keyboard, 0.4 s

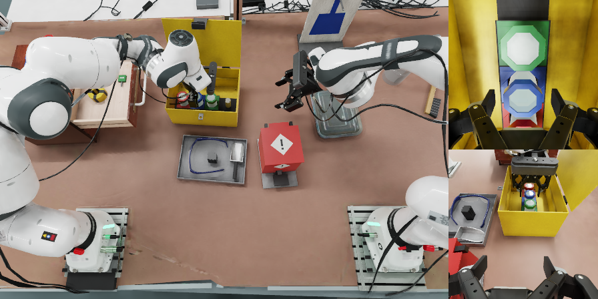R 149 867 496, -70 71 7, 9 0 100, 88. L -159 980 560, 0 100 0, -8 0 -100, 74. Camera 1038, -4 95 32, 100 5 0

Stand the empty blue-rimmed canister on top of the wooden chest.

R> x1 L> x43
